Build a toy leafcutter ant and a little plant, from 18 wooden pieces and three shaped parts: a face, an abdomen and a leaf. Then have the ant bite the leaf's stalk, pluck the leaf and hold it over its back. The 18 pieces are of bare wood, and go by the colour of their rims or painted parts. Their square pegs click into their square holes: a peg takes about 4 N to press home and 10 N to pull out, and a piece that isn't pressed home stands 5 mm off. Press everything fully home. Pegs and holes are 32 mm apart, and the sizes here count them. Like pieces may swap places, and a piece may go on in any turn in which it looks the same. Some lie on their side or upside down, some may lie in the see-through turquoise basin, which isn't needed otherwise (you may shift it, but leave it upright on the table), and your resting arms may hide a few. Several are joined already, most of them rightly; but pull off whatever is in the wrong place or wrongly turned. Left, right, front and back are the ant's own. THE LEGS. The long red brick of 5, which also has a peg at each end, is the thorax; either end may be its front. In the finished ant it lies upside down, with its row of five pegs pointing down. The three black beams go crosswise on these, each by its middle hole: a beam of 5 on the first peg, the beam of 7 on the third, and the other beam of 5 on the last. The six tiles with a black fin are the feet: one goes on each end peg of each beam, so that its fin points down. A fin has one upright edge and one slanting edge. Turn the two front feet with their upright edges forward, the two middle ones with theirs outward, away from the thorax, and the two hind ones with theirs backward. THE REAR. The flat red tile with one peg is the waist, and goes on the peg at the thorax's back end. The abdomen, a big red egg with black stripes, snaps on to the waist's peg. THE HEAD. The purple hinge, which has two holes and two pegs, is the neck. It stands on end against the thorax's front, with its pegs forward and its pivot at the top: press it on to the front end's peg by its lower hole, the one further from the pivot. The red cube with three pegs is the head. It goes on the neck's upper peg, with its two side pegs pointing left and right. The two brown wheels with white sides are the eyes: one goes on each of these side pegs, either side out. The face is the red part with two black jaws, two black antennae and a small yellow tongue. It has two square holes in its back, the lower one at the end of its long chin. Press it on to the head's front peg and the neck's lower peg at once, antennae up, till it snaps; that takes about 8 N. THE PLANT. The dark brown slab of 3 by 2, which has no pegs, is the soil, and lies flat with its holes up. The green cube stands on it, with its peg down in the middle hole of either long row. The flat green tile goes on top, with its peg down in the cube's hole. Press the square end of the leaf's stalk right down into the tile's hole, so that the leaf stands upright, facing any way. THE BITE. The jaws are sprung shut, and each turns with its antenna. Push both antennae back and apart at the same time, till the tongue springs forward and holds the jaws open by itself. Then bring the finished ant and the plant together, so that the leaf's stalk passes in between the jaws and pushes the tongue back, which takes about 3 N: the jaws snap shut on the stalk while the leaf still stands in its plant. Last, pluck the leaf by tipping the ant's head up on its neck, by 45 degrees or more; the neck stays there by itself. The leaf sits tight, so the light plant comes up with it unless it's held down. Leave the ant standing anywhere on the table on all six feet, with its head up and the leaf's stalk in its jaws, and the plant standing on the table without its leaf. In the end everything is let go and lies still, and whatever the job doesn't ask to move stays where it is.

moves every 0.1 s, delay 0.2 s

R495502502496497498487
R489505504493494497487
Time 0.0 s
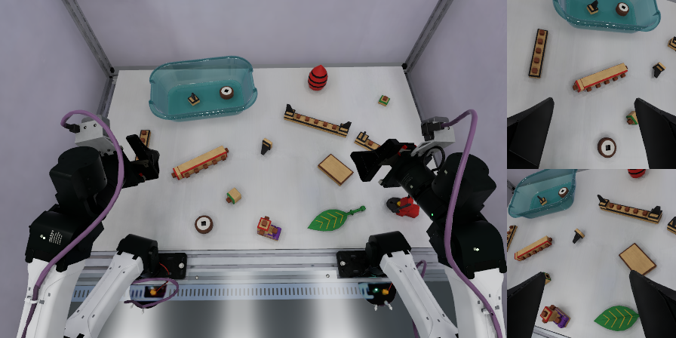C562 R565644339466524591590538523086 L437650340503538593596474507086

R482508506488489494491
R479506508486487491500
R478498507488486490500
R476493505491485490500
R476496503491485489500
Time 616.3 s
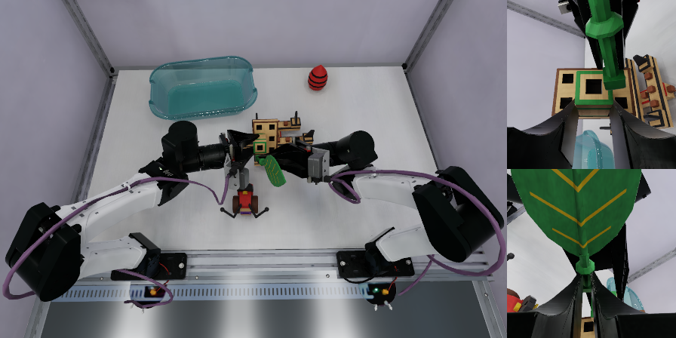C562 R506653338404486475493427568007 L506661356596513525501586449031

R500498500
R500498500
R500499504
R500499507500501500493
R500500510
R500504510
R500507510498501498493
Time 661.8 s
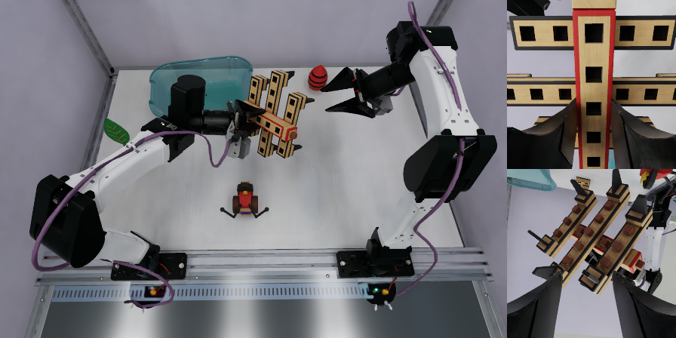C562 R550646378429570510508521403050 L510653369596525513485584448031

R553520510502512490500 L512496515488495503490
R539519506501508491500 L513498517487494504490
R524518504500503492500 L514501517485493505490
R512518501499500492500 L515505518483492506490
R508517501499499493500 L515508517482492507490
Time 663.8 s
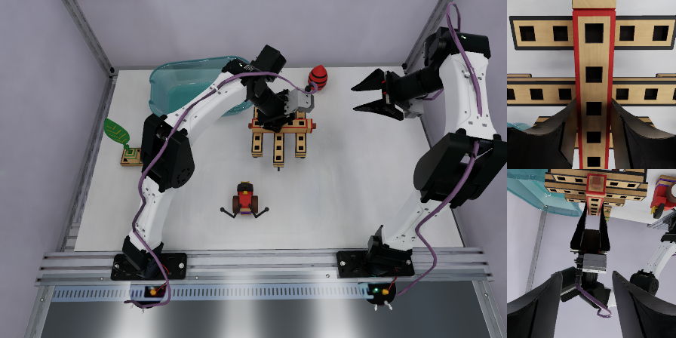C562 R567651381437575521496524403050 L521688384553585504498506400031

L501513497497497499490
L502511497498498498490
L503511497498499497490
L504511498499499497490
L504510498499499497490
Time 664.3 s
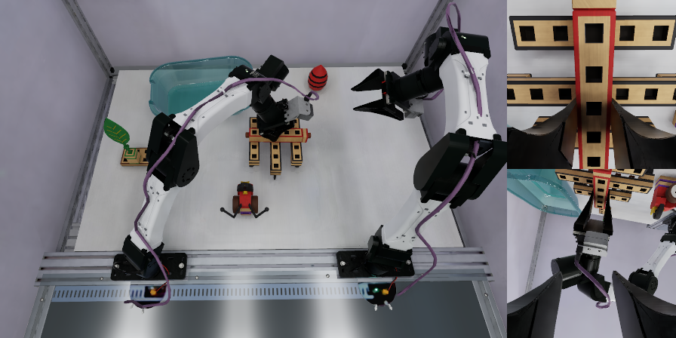C562 R567651381437575521496524403050 L519694383548588502501501400031

L504509498499499497490
L504507499499499497490
L504508498499499497490
L504509497499499497490
L503509497498499497490
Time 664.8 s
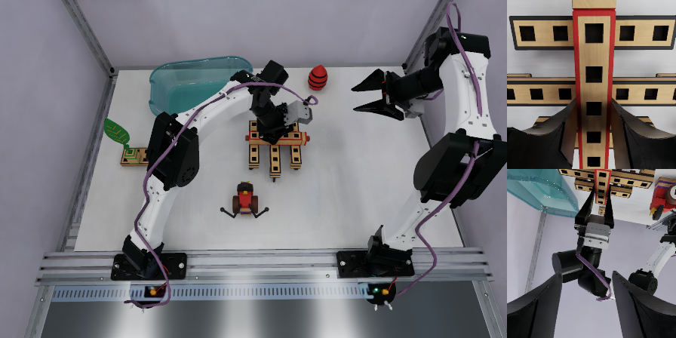C562 R567651381437575521496524403050 L519698383548588502501501400031

L503505497498499497490
L503503496498499497490
L503503496498499497490
L503503496498499497490
L503503497498499497490
L503503496498499497490
L503503496498500497490
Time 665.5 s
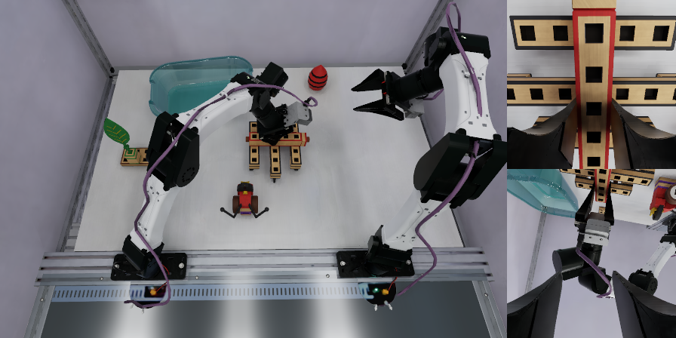C562 R567651381437575521496524403050 L519699383548588502502501400031

L502502496
L502502496
L502502496
L502502496
L502502496
L503502496
L503501496
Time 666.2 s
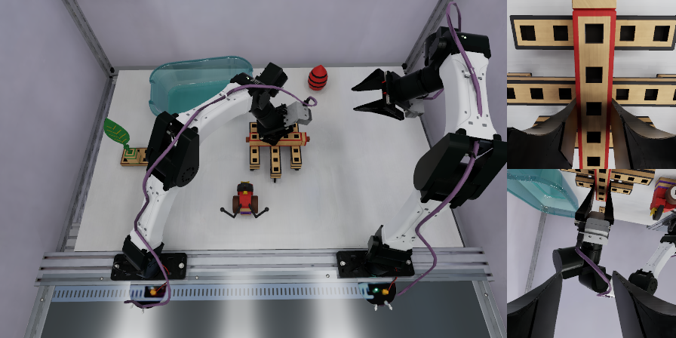C562 R567651381437575521496524403050 L519700383549587502503501400031

L502501496
L502501496
L501500498499500500490
L500500500500500501490
R500506505504497498535
R501512511508495495535 L499501500499500499490
R503519518513491492525
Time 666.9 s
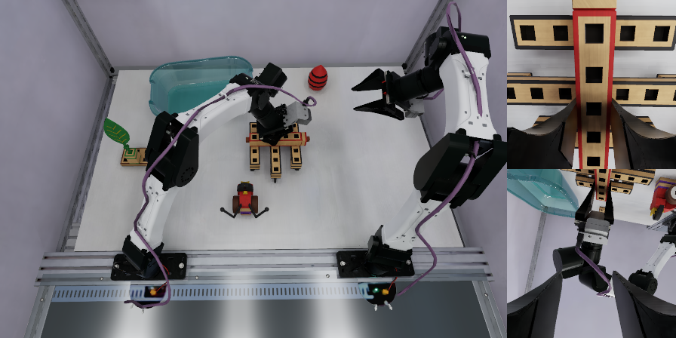C562 R567651381438575521497524403060 L519700384550587502503501400031

R503527523516489490500
R503532525517487489500
R503536526518487488500
R504535527519487487500
R504534528521487486500 L501501498
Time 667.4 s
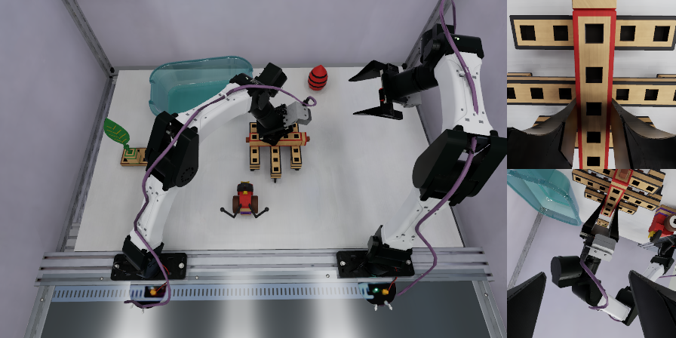C562 R568657389442576528511542410085 L519700384550587502503501400031

R504533528521486486500 L501501498
R503533529521486486500 L501501498
R503532529521487485500
R503532529521487485500
R503531529522487485500
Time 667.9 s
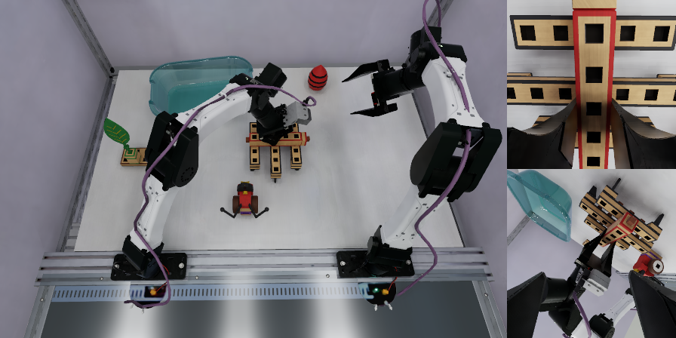C562 R568666398448576538531558425085 L519700384550587502503501400031

R504529530522487485500
R504529531522488484500
R504528531522488484500
R503527530522488483500
R503526530523488483500
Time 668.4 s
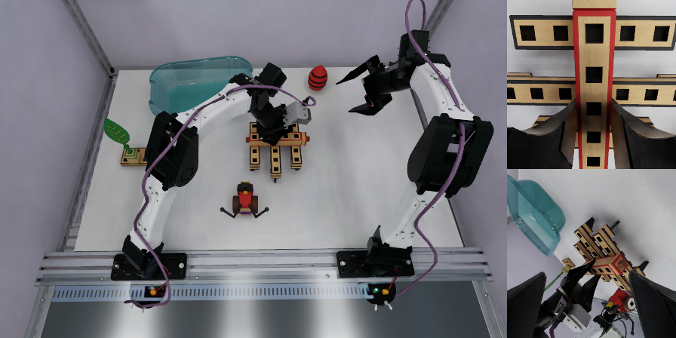C562 R569674407453574548550567446085 L519700384550587502503501400031

R503525530523489483500
R502523530523489483500
R502521530523490482500
R502519530524490482500
R502518529524490482500
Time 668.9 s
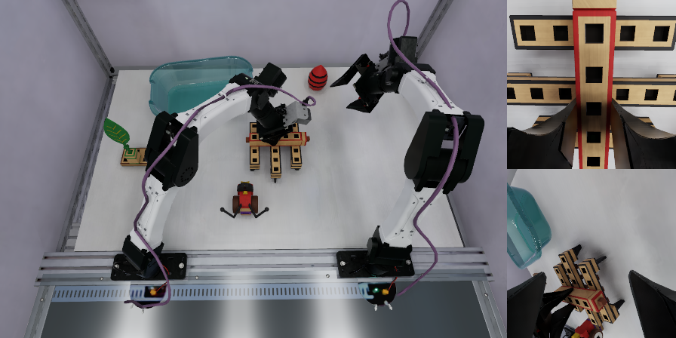C562 R569682415458569559568567470085 L519700384550587502503501400031

R503516529524491482500
R503515529524492481500
R502513529524492481500
R501510528524492481500
R501508527525492481500
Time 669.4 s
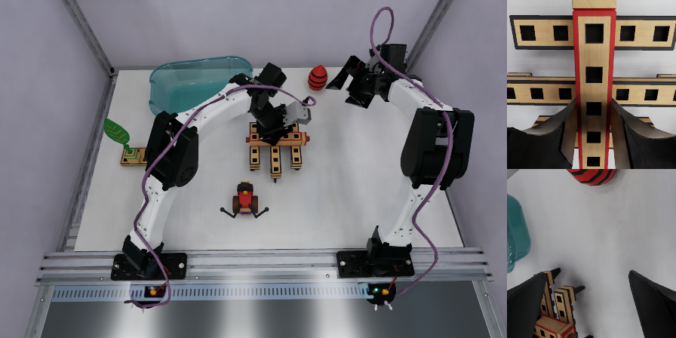C562 R569688423462561570582557494085 L519700384550586502503501400031

R501507525525493481500
R501505524525494481500
R501503523525495480500
R501500522525495480500
R501498520526496480500
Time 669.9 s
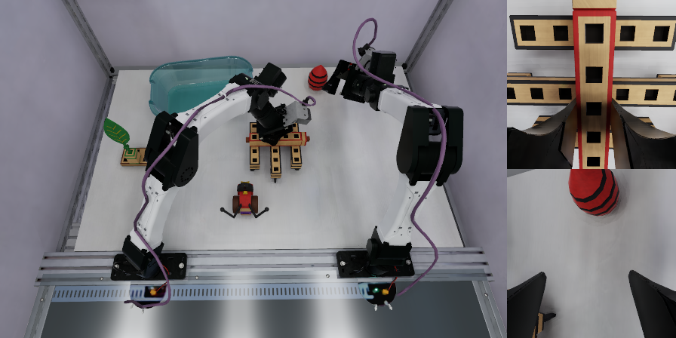C562 R568692430466551579591539515085 L519700384550586502503501400031

R501496519526497480500
R500496519526497481500
R499495521526498481500
R499499523521499485500
R498502522516500490500
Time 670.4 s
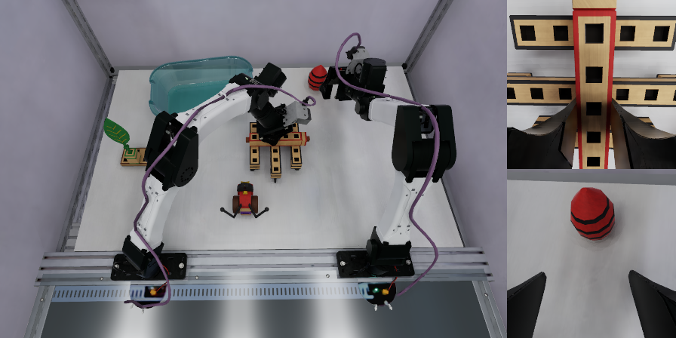C562 R566694436469535588595511529085 L519700384550586502503501400031

R498503520511501494500
R498499519509501497500
R498490519510501498500
R498485519510501499500
R498485517510501499500
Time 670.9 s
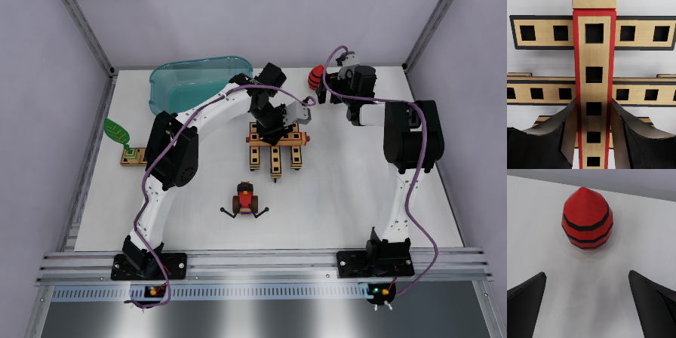C562 R565701440470534589595504530085 L519700384550586502503501400031

R497488516509501499500
R497491515508501499500
R497491514507501499500
R498488511507501499500
R499486509507502500500
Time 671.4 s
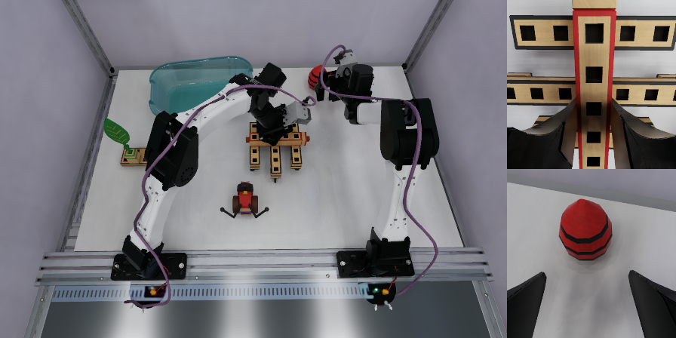C562 R565702444470532590595503531085 L519700384550586502503501400031

R499486507507502500500
R499486507507501500500
R499486507507501500500
R499486507507501500500
R499486507507501500500
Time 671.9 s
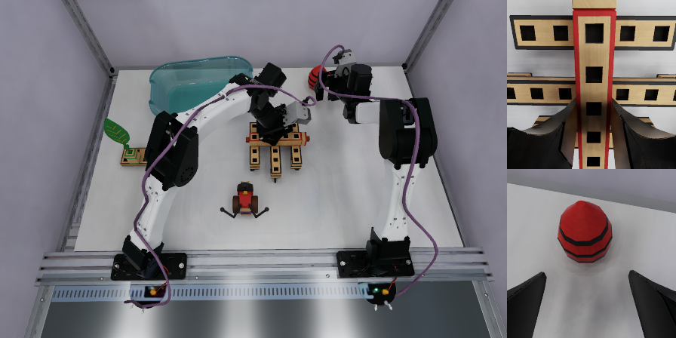C562 R565702444471532590595502530085 L519700384550586502503501400031

R499486507507501500500
R499486507507501500500
R499486507507501500500
R499487506506501500500
R499490505505501500500
R499494503503500500500
R500496502
R501498501
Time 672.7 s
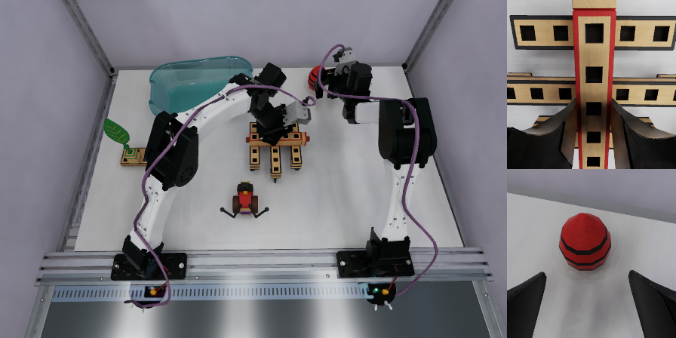C562 R564699446471527592595501530085 L519700384550586502503501400031

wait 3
R497508511
R494515519
R492520524500501500500
R492520517
R493515513
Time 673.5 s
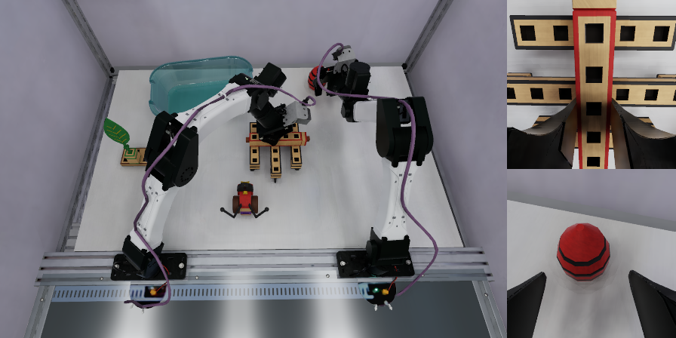C562 R563701451471526592595500530085 L519700384550586502503501400031

R495508512
R497506512
R498508509
R498510506
R497510505
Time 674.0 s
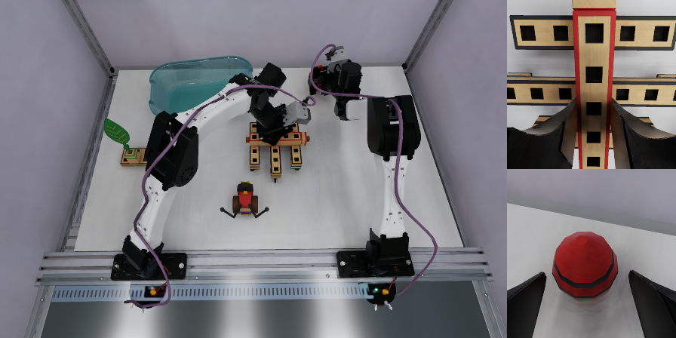C562 R561706456472525593596500530085 L519700384550586502503501400031

R497509505
R496509506
R497508504
R498508501497501500500
R499506499497501500500
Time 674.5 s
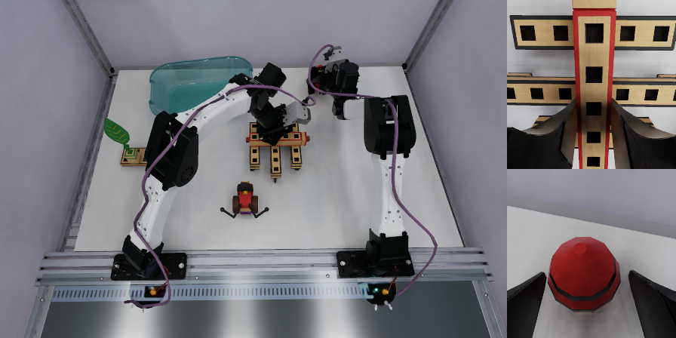C562 R560708459472524593596499529085 L519700384550586502503501400031

R499505498497501500500
R499505498497501501500
R499506498497501501500
R499506498497500501500
R499505498497500501500
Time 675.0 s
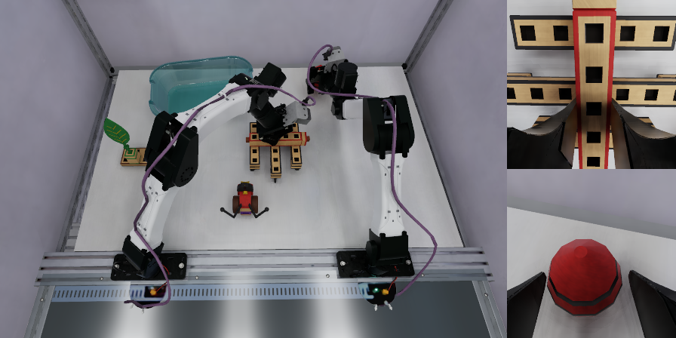C562 R560708459472524593596499529085 L519700384550586502503501400031

R499505498497500501500
R499505498497500501500
R499505498497500501500
R499505498497500501500
R499506498497500501500
R499505498497500500500
R499504498
R499503499
R499502499
hold
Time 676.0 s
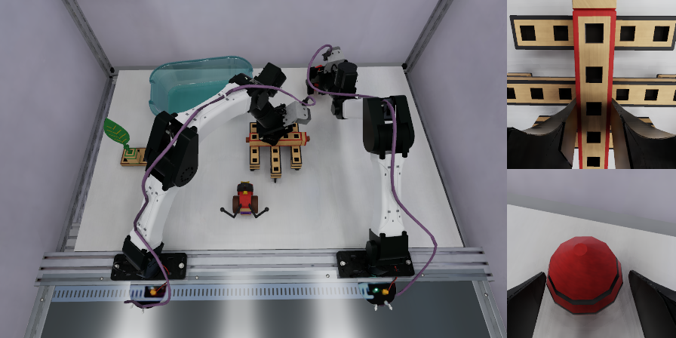C562 R560709459472526592596499529085 L519700384550586502503501400031

hold
hold
hold
hold
hold
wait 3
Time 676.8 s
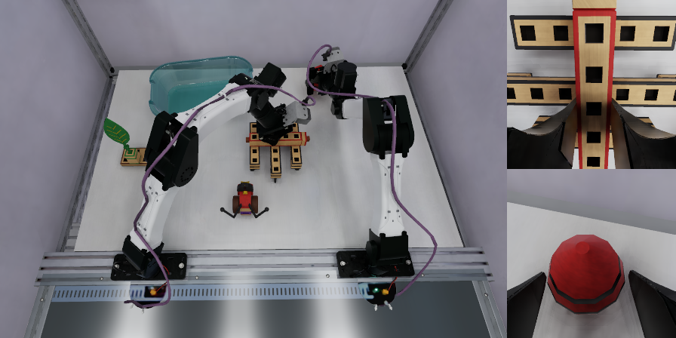C562 R560709459472527592596500529085 L519700384550586502503501400031

R501500500500501501468
R501500500500501501468
R501500500500501501477
R500500500500500501487
R500499500500500501487
R500500500500500500487
